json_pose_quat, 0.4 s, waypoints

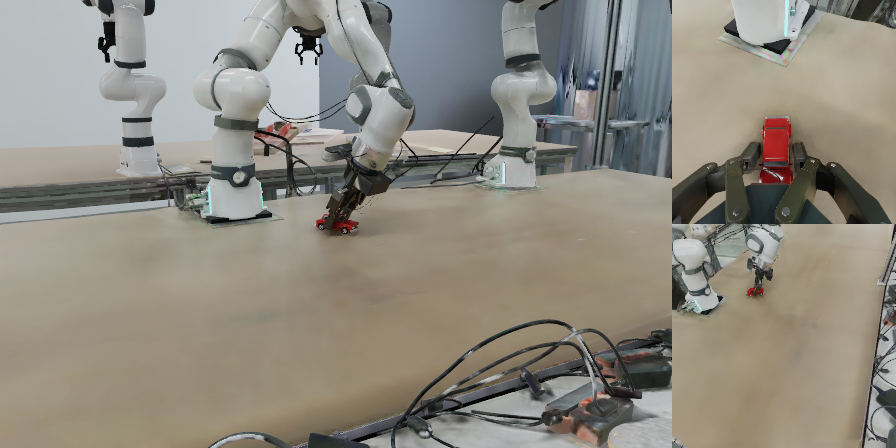R 245 189 21, -42 -24 -88, -50 86 1, 46. Camera 1484 -453 376, -86 45 -25, 46 89 0
{"arm": {"position": [0.245, 0.189, 0.021], "rotation": [0.239, 0.254, -0.935, 0.061], "gripper": 0.046}}

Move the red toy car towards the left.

{"arm": {"position": [0.246, 0.188, 0.024], "rotation": [0.238, 0.253, -0.935, 0.067], "gripper": 0.000}}
